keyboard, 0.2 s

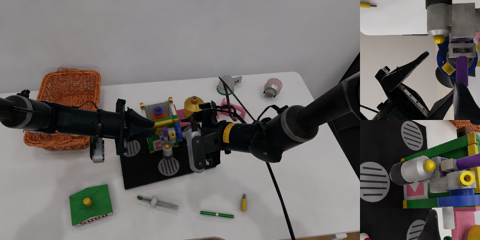R 22 527 359, -63 61 48, -18 -72 66, 59. L -75 517 360, 88 45 15, -15 -4 99, 20. Camera 695, 0 80 60, 100 0 0

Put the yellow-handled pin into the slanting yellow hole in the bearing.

R> d12 r15 w12 e3 j1 x1 L> d5 r8 s11 i3 e3 j3
